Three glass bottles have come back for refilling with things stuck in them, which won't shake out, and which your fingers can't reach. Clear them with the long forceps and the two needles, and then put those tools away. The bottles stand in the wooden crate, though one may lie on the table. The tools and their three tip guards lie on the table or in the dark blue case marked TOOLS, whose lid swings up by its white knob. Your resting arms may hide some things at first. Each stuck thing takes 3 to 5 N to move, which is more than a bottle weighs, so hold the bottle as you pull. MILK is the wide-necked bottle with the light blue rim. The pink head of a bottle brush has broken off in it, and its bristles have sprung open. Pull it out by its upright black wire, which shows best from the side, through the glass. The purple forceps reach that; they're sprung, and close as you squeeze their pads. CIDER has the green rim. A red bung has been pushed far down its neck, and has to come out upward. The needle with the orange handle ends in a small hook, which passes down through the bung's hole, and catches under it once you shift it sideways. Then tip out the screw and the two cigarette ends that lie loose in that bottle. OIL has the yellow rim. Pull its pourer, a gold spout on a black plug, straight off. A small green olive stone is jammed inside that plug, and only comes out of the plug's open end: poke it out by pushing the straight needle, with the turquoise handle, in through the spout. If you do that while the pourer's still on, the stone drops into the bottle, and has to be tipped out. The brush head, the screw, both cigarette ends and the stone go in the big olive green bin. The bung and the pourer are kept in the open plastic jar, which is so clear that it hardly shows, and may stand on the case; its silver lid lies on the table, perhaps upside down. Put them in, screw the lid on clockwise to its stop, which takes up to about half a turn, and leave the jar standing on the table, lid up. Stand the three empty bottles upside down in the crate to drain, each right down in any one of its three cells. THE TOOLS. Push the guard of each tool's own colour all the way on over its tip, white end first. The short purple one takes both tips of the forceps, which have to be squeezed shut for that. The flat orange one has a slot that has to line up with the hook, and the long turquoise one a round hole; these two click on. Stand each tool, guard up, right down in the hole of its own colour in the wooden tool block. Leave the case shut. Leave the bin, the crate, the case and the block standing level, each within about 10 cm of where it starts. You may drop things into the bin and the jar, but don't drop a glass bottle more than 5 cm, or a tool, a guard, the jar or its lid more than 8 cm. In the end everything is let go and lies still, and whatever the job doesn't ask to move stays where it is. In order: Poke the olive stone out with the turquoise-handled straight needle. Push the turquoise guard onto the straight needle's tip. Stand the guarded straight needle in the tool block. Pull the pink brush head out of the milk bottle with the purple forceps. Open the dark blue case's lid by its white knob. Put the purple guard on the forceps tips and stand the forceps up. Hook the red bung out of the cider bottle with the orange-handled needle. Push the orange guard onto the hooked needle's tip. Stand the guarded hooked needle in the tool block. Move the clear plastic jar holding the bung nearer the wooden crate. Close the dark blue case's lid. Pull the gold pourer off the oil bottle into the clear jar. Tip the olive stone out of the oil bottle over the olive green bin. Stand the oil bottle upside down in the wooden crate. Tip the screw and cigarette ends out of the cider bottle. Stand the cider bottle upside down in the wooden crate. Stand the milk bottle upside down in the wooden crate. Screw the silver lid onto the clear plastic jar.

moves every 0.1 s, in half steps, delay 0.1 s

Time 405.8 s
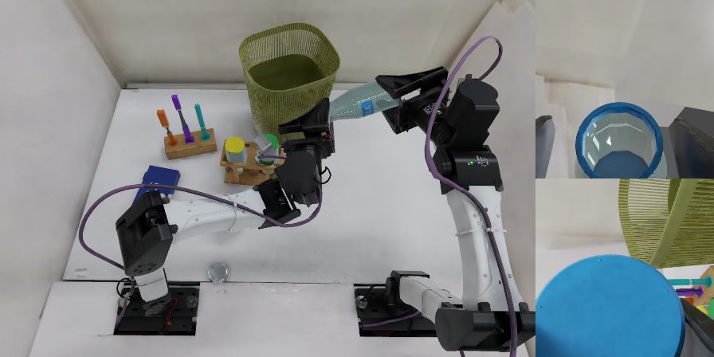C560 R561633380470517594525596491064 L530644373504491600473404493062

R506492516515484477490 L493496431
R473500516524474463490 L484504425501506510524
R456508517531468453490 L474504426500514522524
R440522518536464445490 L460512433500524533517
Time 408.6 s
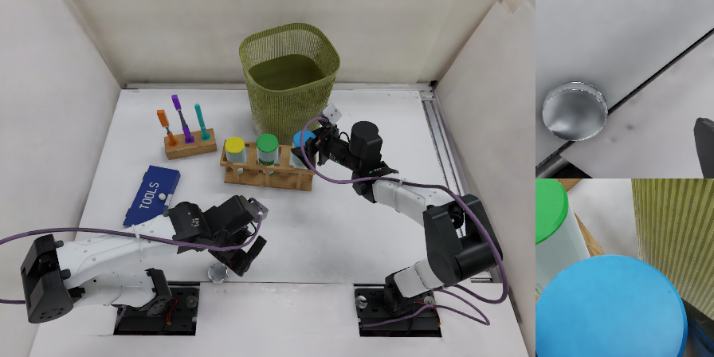C560 R519693387423516561562502578063 L476717314526595516572492431086

R497568508 L436548470482550550500
R498542506 L440542478483542544500
R500526507 L445538481484536540500
R498514506 L461522487488526526500
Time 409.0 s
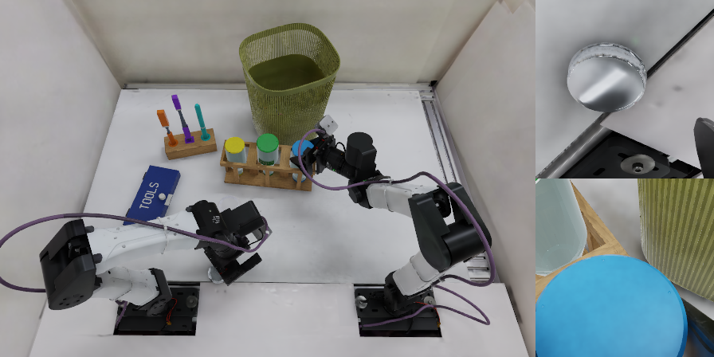C560 R519701387423517561563502578063 L467725311505600503556500417086

R498512506 L473508490493516515500
R498510506 L484498492497508508500
R498510506 L487496494498504506500
R498512506 L487496494
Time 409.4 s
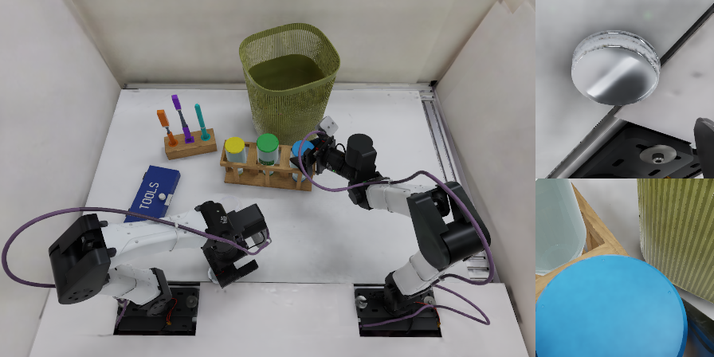C560 R519701387423516562563502578063 L466726311502600501551500414086

R498512506 L489496495
R500510507 L492496495
R501508506 L495498497
R501510506
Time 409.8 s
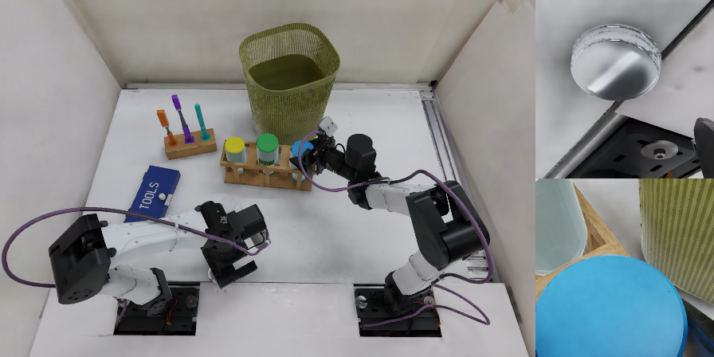C560 R519701387423516561562502578063 L465726310500600500550500414086

R501510506
R501510506
R501508506
R501510506
R501510506
R501510506
R501510506
R501510506501502496523
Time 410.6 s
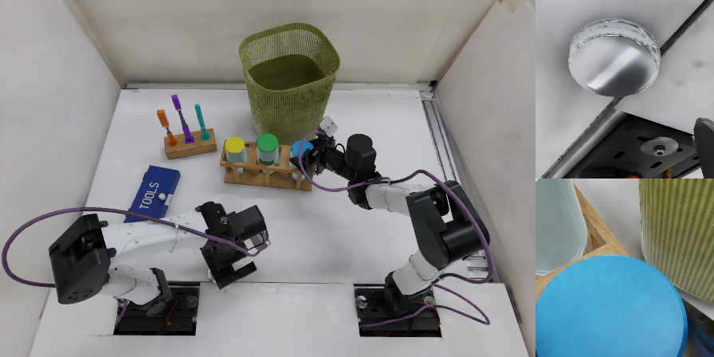C560 R519701387422516561562502578063 L465726310500600500550500414086

R501508506501502496523
R501510506501502496521
R500518500493500496500
R499522497491498496500
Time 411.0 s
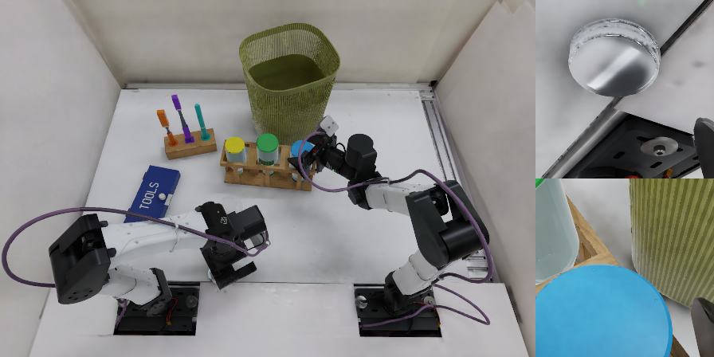C560 R519700388423514563563498577085 L465726310500600500550500414086

R499518494489498498500
R499512494492498497500
R499508494494498498500
R498504496
